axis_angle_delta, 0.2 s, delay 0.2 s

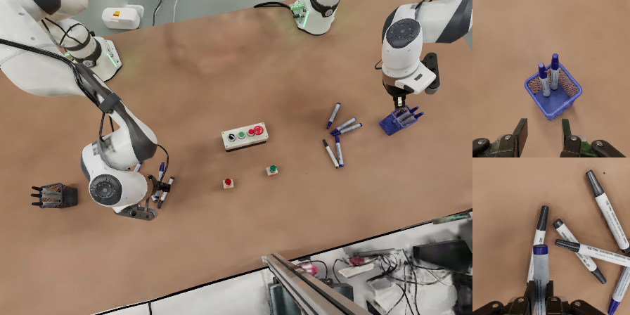R 621 -335 85, -18 4 -98, -39 -92 3, 15. L 554 581 178, 20 48 -85, 93 -37 1, 40. Camera 827 -93 951, -26 7 -96, 24 97 0

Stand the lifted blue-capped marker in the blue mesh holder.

right position: -2.8 5.5 1.2; rotation: -0.10 -0.13 -0.99 11.8; gripper: 0.0
left position: -1.8 -5.0 1.0; rotation: -0.85 0.52 -0.06 8.3; gripper: 4.0
